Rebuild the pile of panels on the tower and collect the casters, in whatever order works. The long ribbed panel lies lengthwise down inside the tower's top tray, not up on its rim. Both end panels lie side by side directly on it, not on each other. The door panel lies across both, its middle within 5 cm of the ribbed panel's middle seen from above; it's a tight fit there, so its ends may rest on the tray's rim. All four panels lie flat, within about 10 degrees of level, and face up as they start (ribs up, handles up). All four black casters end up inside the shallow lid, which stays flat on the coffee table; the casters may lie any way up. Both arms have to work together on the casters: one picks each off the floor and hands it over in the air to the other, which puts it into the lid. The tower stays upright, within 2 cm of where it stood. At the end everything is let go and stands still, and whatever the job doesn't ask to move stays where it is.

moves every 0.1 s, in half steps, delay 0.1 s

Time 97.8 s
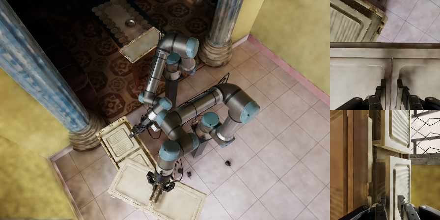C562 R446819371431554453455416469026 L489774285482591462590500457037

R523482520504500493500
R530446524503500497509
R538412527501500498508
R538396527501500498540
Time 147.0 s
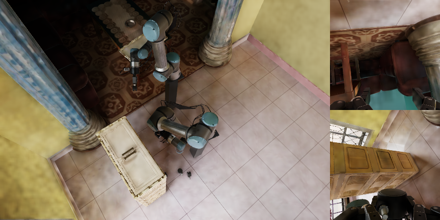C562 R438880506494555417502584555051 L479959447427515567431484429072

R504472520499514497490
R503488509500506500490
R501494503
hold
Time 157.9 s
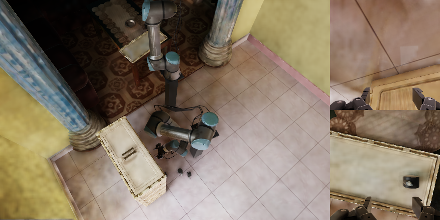C562 R470873668500600499556501583072 L478999390446583488526503403072

L624550310466414462500
L622532331466424468500
L610518356469436473500
L592508386472450481500
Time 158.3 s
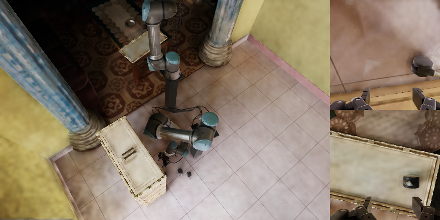C562 R470873668500600499556501583072 L492999368469587461556483419072

L567502418479464485500
L543500449486478491500
L526498470493488496500
L513498485496494499500
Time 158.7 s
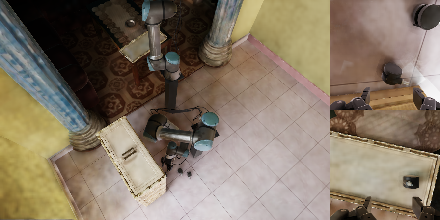C562 R470873668500600499556501583072 L500999358480584450566474429072

L507498492
L504498495
L503500497
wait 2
L503504499499490504500
L501508498498482508500
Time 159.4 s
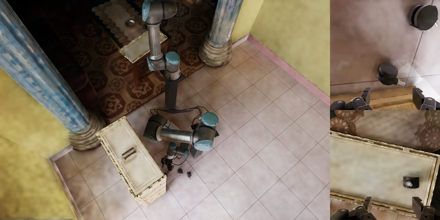C562 R470873668500600500556501583072 L501999357481584449567474431072

L499512497497468516500
L496518499495458522500
L496520499494450527500
L494524498493446529500
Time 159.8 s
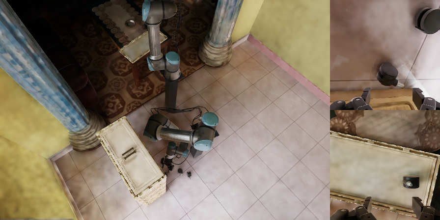C562 R470873668500600499556501583072 L500999357482582446577477441072

L494524498492444531500
L494524498492442531500
L494524498494442532500
L494524498494442532500
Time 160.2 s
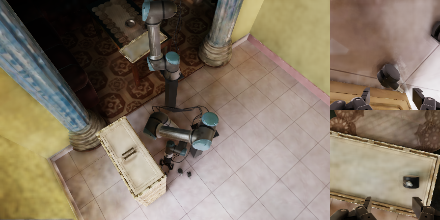C562 R470873668500600499556501583072 L500999357486578439591486461072

L494524500494442534495
L492524500494442534495
L492524500492442533494
L492524500492442533490
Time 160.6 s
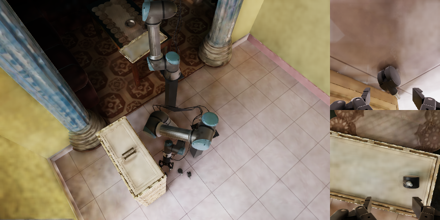C562 R470873668500600499556501583072 L500999356491575434599499485068

L491524501492442533500
L491522501494442534500
L490524499494444532500
L491526495495446530500
